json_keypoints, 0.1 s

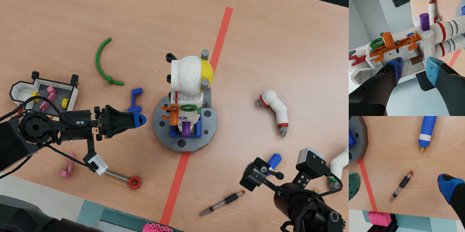R 227 -191 122, 38 27 -88, -20 -91 -37, 93. L 260 95 189, 41 -88 -22, 15 31 -94, 26. Camera 60 -38 912, 30 9 -95, 28 -96 0
{"right": {"points": [181.6, -223.3, 228.4, 238.9, -139.4, 143.2, 215.8, -242.0, 101.7]}, "left": {"points": [210.3, 200.6, 215.8, 263.5, 101.9, 167.2, 256.5, 87.6, 210.5]}}

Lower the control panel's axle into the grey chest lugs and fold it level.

{"right": {"points": [174.8, -249.7, 196.0, 246.7, -205.6, 92.9, 187.0, -302.6, 74.4]}, "left": {"points": [237.4, 230.7, 230.3, 288.1, 141.2, 164.3, 273.0, 117.3, 201.7]}}
